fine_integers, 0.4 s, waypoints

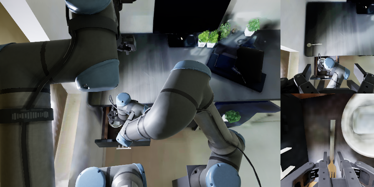R 308 142 67, -24 1 -97, 97 -4 -24, 23. L 379 141 705, 42 0 -91, 1 -100 0, 87. Camera -32 60 1146, 49 -1 -87, -2 -100 -1
30800,14229,6735,-21326,-20477,2477,2325,37852,14133,70491,-30681,-124,-6726,8731

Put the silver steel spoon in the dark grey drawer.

30926,14207,8692,-21326,-20477,2474,2242,37852,14128,70482,-30681,-108,-6731,8729
